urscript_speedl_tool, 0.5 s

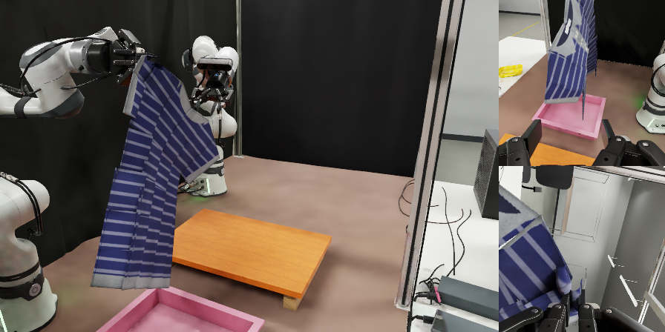R -236 45 889, 84 0 -54, 9 -98 15, 12. L -138 221 1218, -18 47 -87, -98 -3 19, 70. Camera 768, 0 32 95, 100 0 0

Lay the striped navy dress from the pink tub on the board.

speedl(in_tool([0.000, 0.000, 0.000, 0.00, 0.00, 0.00]), a=5) # right
rq_move(255) # right
speedl(in_tool([-0.006, -0.107, 0.071, -0.58, 0.04, 0.30]), a=5) # left
rq_move(53) # left
